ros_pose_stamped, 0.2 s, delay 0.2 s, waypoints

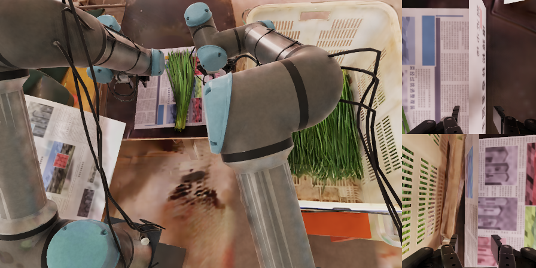R 666 161 71, 5 -16 -99, -24 96 -17, 49. L 586 479 56, 0 0 -100, -24 97 0, 50. Camera 51 -7 962, 37 19 -91, 23 -97 -11
right_pose: {position: {x: 0.6656, y: 0.1611, z: 0.0713}, orientation: {x: -0.122, y: 0.989, z: -0.085, w: 0.014}}
right_gripper: {position: 0.0495}
left_pose: {position: {x: 0.5860, y: 0.4788, z: 0.0561}, orientation: {x: 0.123, y: -0.992, z: 0.000, w: 0.000}}
left_gripper: {position: 0.0497}

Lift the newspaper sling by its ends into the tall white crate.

right_pose: {position: {x: 0.6652, y: 0.1592, z: 0.0620}, orientation: {x: -0.119, y: 0.990, z: -0.079, w: 0.012}}
right_gripper: {position: 0.0496}
left_pose: {position: {x: 0.5860, y: 0.4788, z: 0.0523}, orientation: {x: 0.123, y: -0.992, z: 0.000, w: -0.003}}
left_gripper: {position: 0.0496}
